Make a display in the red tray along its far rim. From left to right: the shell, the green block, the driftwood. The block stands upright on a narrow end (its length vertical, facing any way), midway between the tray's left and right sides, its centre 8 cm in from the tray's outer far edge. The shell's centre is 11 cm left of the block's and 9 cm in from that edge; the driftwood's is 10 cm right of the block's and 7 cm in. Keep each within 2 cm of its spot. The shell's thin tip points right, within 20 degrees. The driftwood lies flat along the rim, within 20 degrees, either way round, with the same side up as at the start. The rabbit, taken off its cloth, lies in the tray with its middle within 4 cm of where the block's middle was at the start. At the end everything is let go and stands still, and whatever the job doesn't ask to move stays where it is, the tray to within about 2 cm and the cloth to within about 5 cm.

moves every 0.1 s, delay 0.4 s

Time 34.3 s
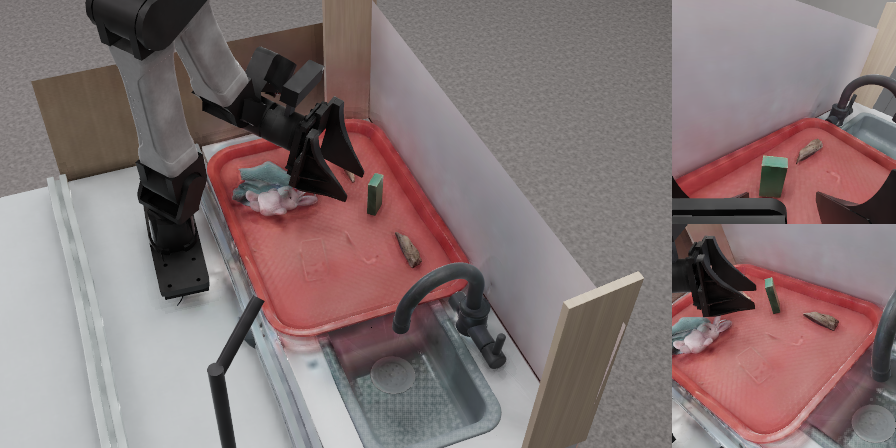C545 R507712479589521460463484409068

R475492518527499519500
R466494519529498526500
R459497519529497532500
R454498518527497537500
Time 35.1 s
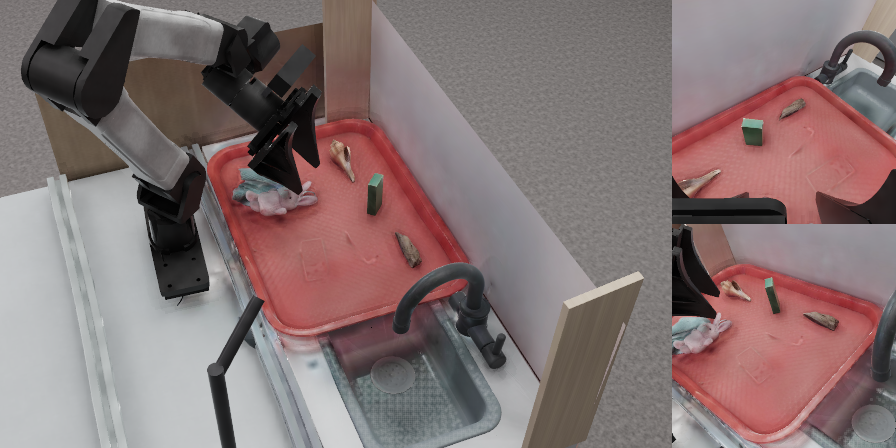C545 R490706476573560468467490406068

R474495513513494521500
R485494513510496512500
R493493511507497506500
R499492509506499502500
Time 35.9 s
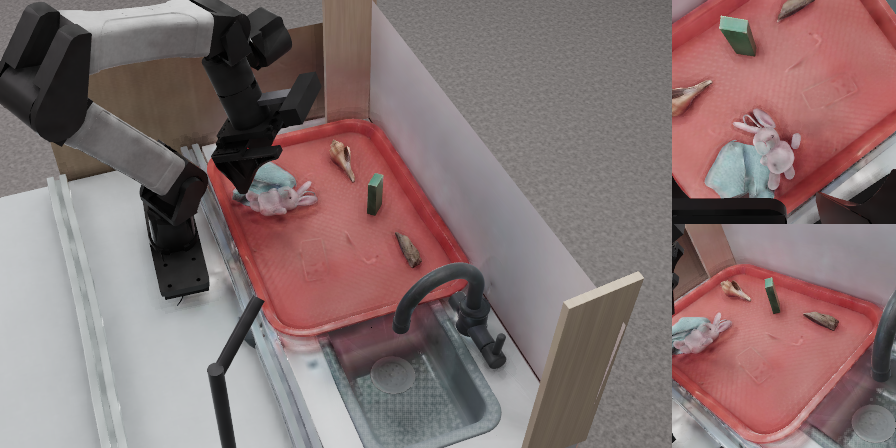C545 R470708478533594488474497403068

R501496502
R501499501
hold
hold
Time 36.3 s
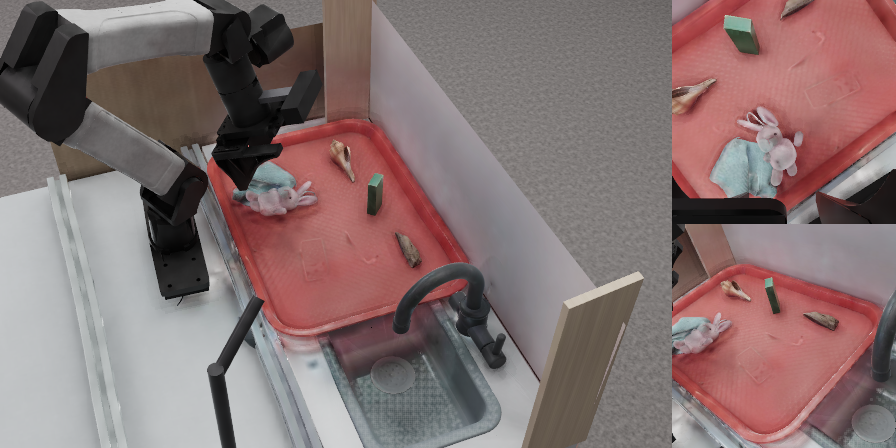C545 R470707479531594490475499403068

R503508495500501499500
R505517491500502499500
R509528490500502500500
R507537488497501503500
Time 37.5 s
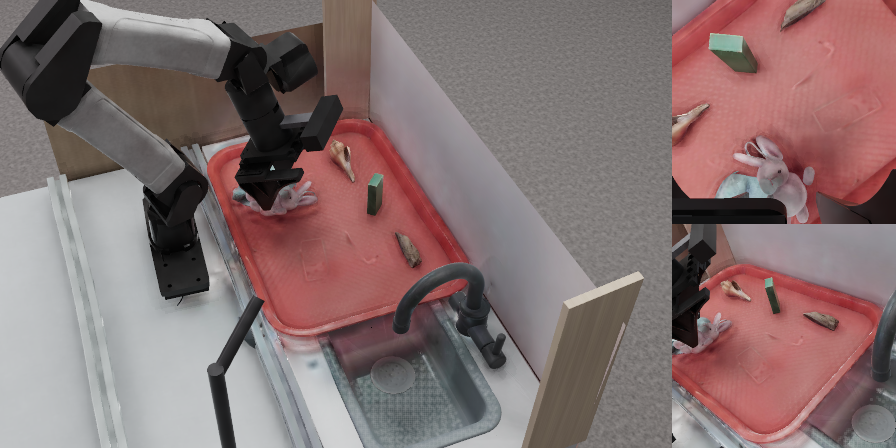C545 R479717478535593492471503404068

R492512495498500503500
R492512495498500503500
R493509496498500503500
R496505498
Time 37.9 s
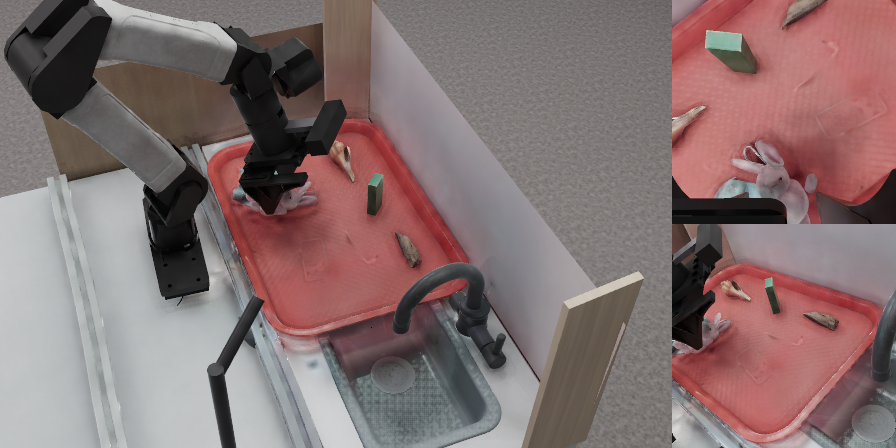C545 R480718478534594492471502404068

R499502499
hold
hold
hold
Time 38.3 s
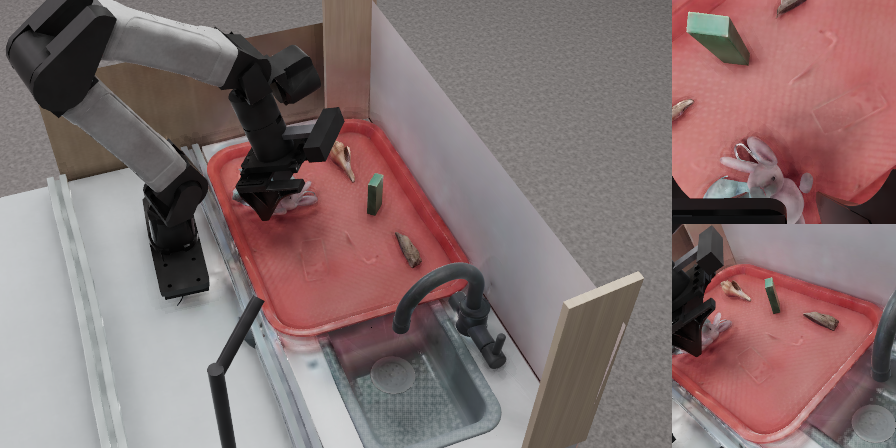C545 R478721477532594491472500404068

R500500500500500500460
R500500500500500500460
R500500500500500500460
R500500500500500500467
R500500500500500500468
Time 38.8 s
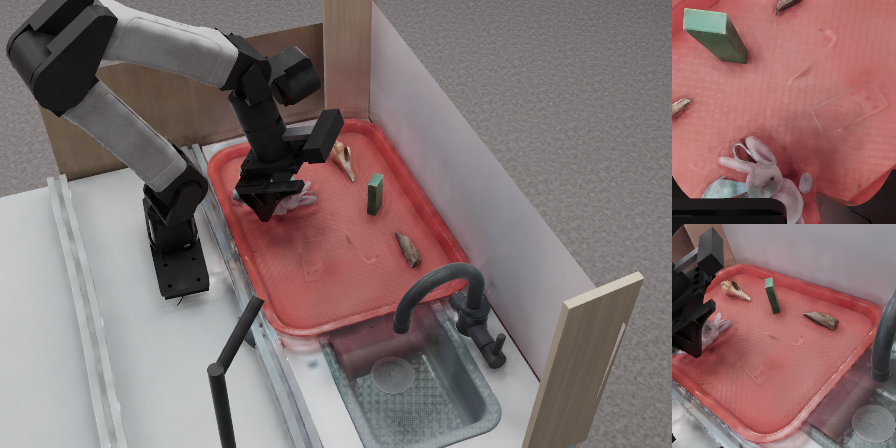C545 R478721477531594491472500404061

R500500500500500500468
hold
R500491500
R500481500
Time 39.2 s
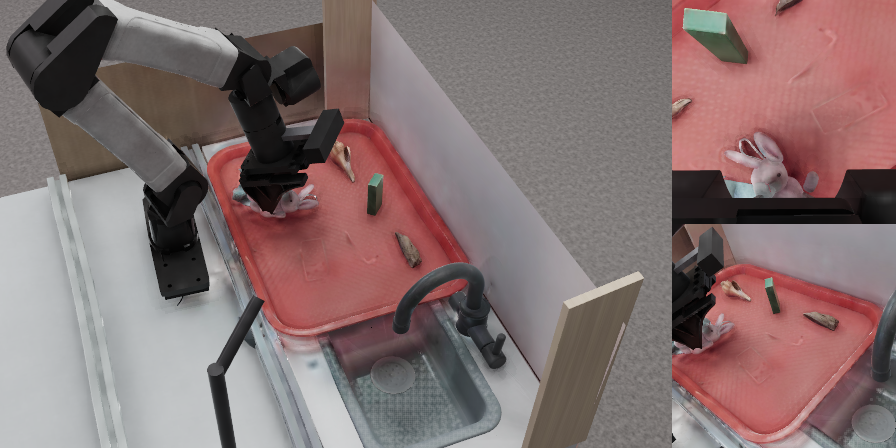C545 R478721477531594491472500404032

R502474499
R510469502502500496490
R513475504503500495490
R511482504503500495490
R507487504502499497490
R507488504502499497490
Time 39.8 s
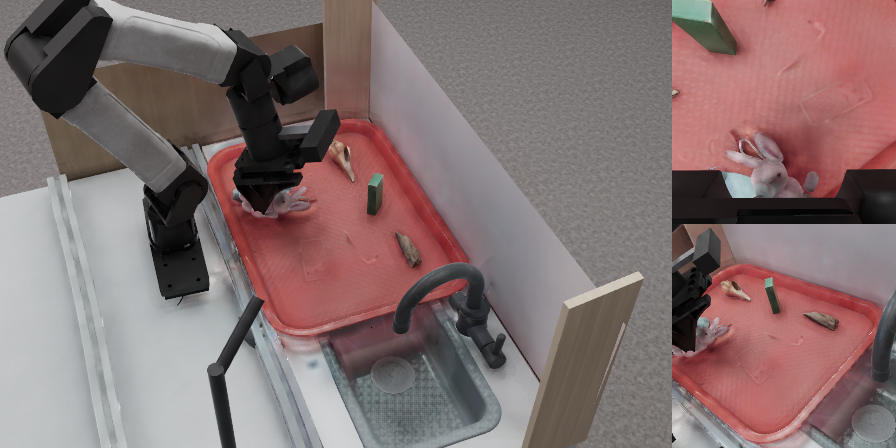C545 R475719475527595488472496404032

R507488504502500497490
R507488504502500496490
R506490504502500497490
R503495502
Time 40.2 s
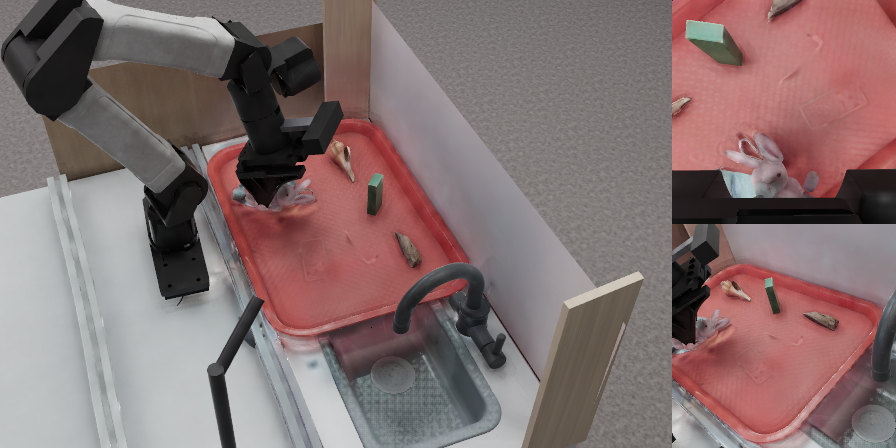C545 R476716475529595488472497404032

R502498501
hold
hold
R503500492
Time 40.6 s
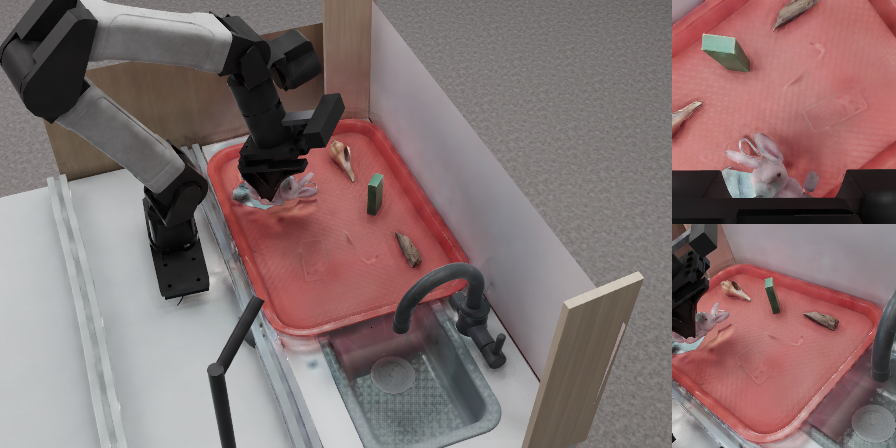C545 R478714476531595490472499404032

R506500484
R512500469
R517502458500497500490
R519506450500494500490
R517510448499491501490
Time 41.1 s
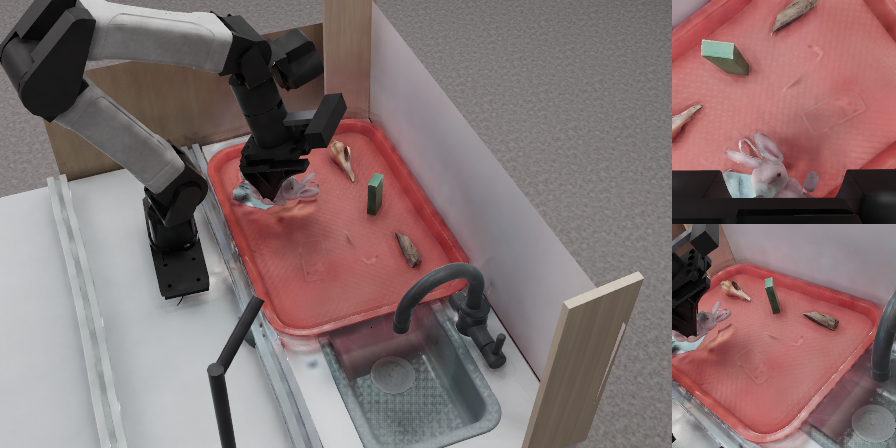C545 R479713474531595490470500405032

R510519460499489503490
R504526473499488505490
R497528489500489505490
R489529498501492506490
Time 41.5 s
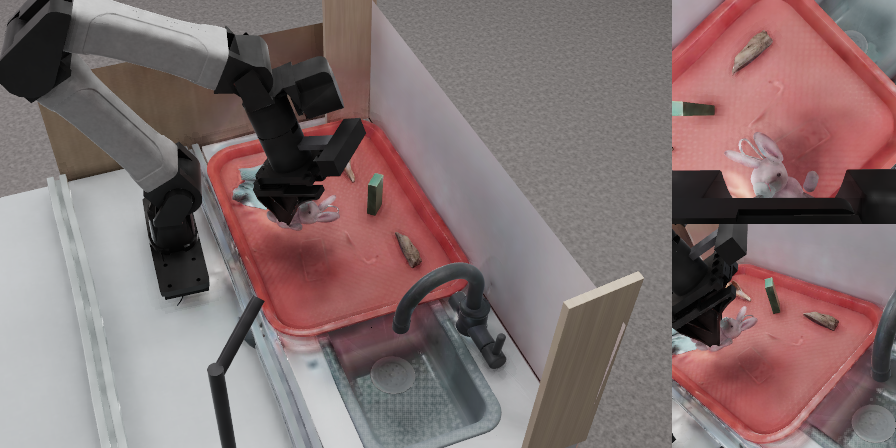C545 R486712459534593488462502408032

R487523503501495506490
R489517503501497505490
R490513502501498504490
R490513502501499504490
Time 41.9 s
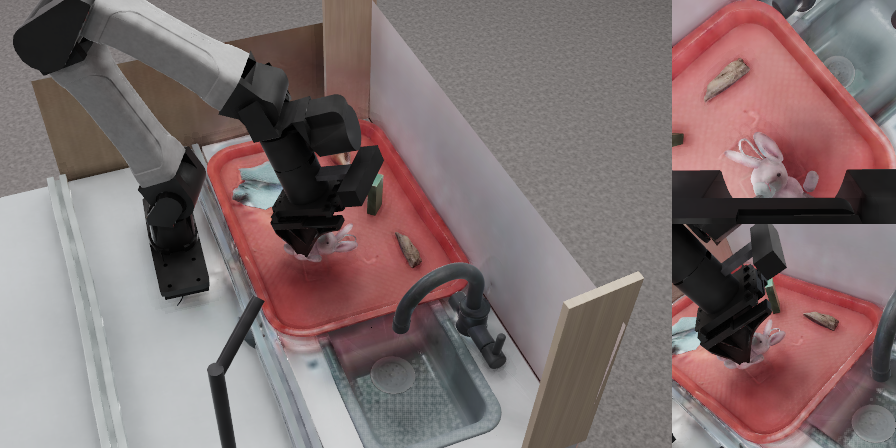C545 R492716449535593489468501405032

R490513502501499504490
R490513502501500504490
R491510501501500504490
R496505500
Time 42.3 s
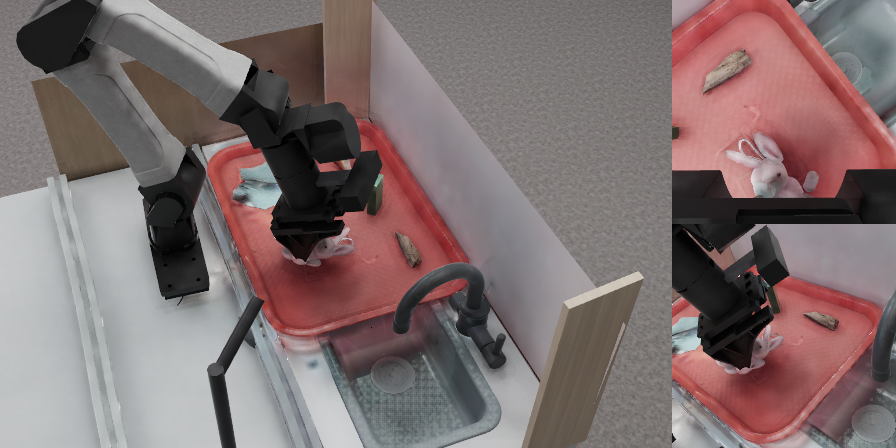C545 R491718450534593490471501404032

R499502500
hold
hold
hold
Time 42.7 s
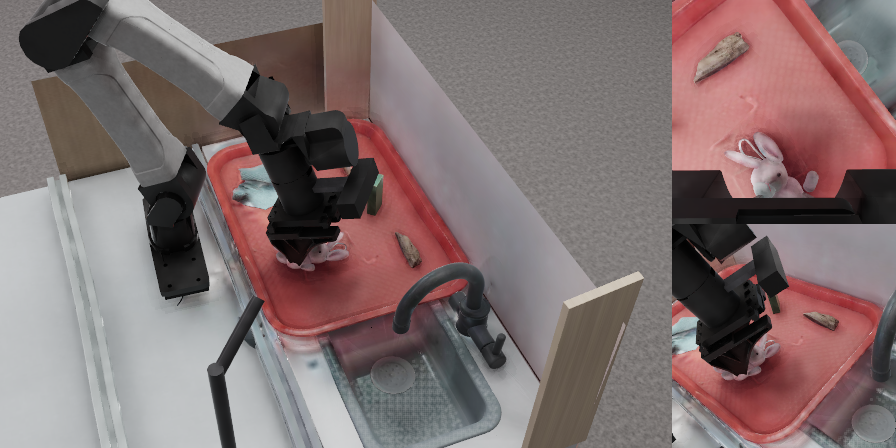C545 R489721450531595491472501404032

R500500500500500500528
R500500500500500500528
R500500500500500500527
R500500500499500500506
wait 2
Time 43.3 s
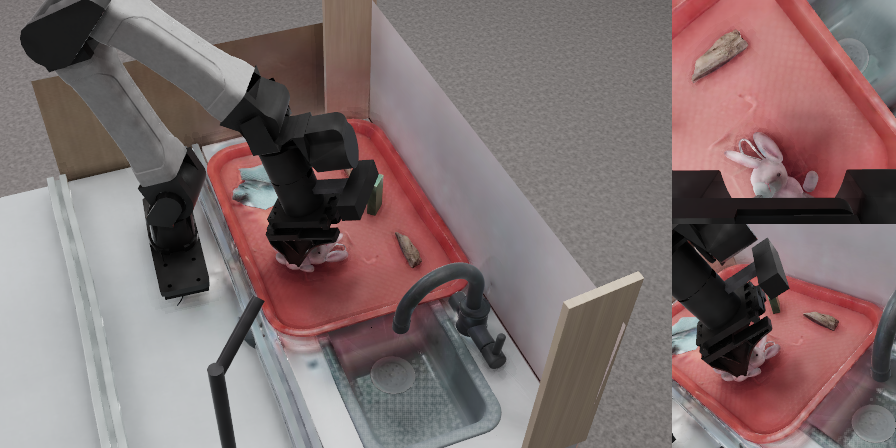C545 R489721450531595492472501404043

hold
hold
hold
R503495499500500500513
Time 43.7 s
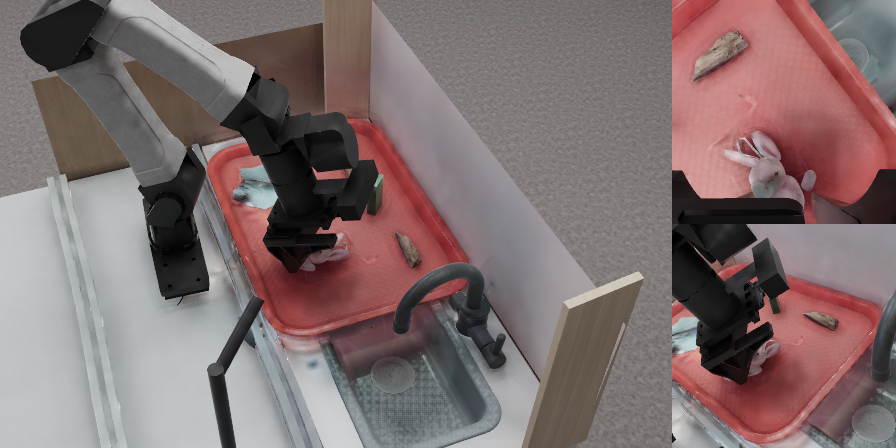C545 R489721450531595492472501404059

R507489499500500500513
R508474499500500499507
R511458499
R513444498499500495500
R512436499499500493500
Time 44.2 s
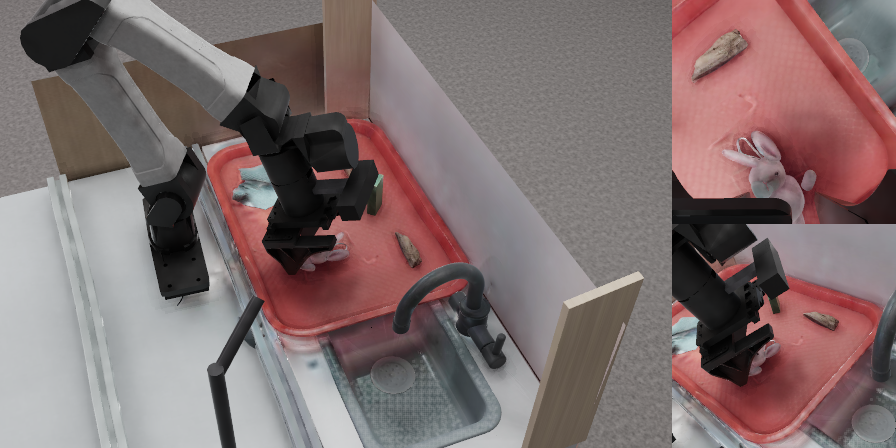C545 R488721450530595492472501404069

R506445500499500493500
R501456500499500493500
R499472501499500495500
R503482500499500495500
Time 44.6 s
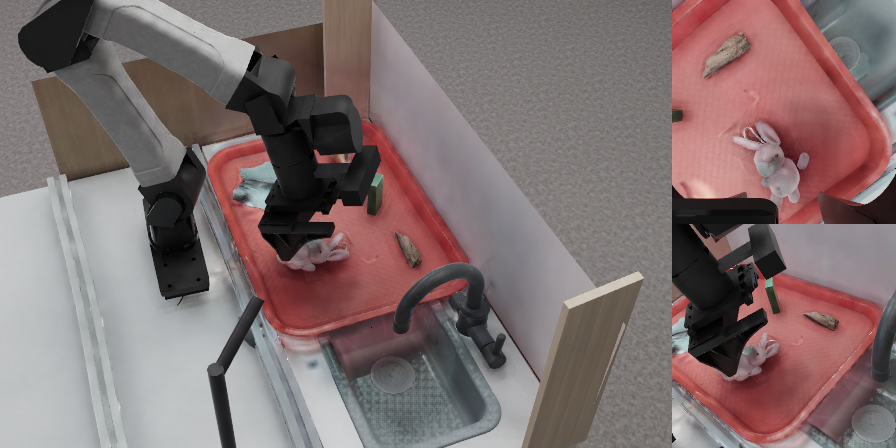C545 R487711450525596492472500404072

R506486500499500495500
R505487500499500496500
R505487500499500496500
R506487500499500496500
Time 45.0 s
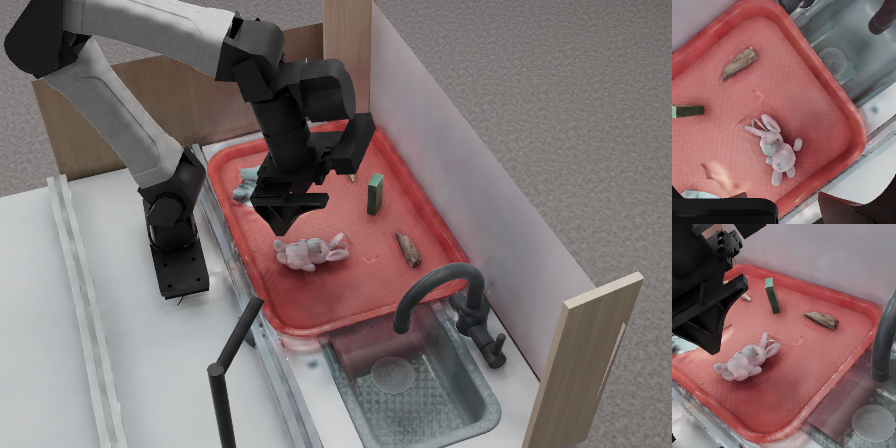C545 R486701450528596492472500404072

R505490499499501496500
R503494499
R500498500
hold
hold
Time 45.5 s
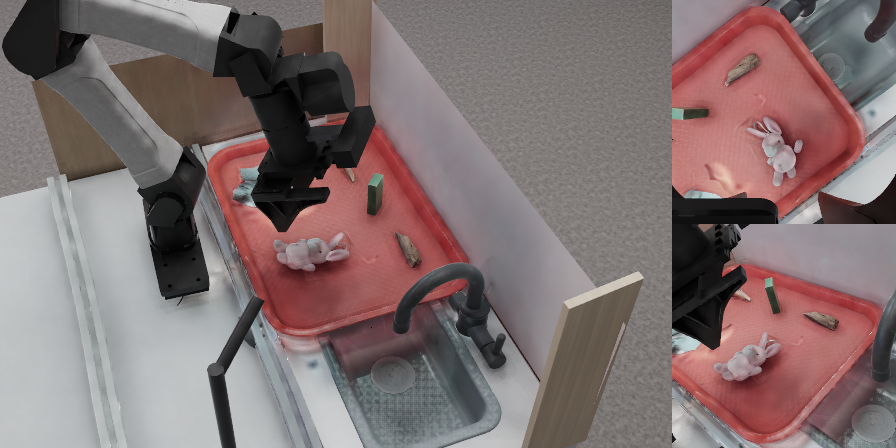C545 R487699450530595492472501404072

hold
hold
hold
hold
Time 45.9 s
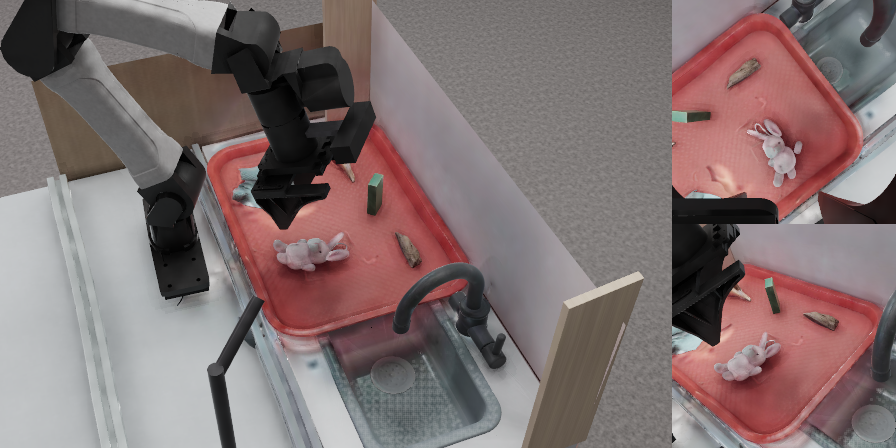C545 R487698450531595491471501404072

hold
hold
hold
hold
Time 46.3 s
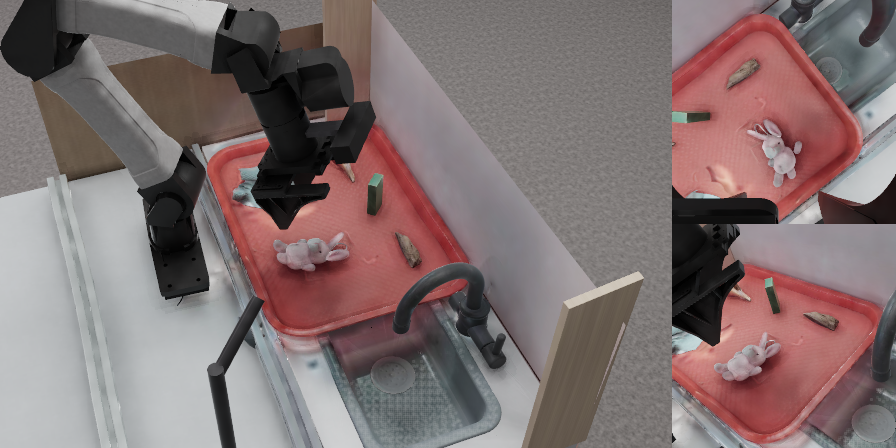C545 R487698450531595491471500404072

hold
hold
hold
hold
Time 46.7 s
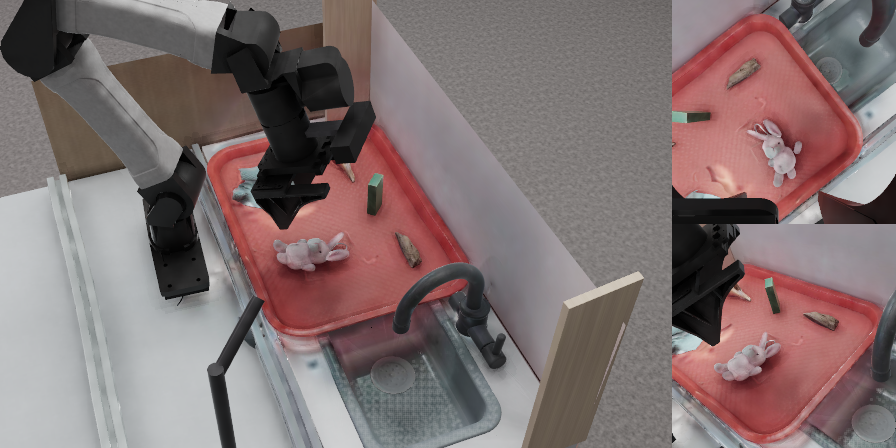C545 R487698450531595491471500404072

done
